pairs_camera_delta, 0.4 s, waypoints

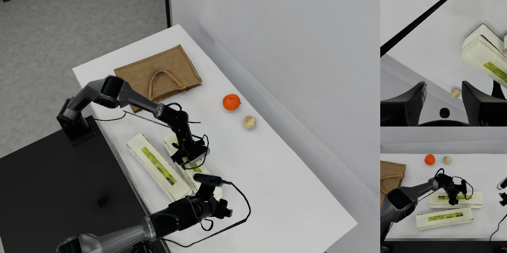R 82 236 884, 43 11 89, -88 -18 45, 49. L 6 145 1155, 19 72 67, 85 -47 26, 70. Camera 1157, 0 -51 -86

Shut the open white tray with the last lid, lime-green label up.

R: position x=+0 y=+0 z=+0 grip=-1 | L: position x=-3 y=+3 z=+9 rotation rx=+1.8 ry=-1.7 rz=+1.0 grip=-42
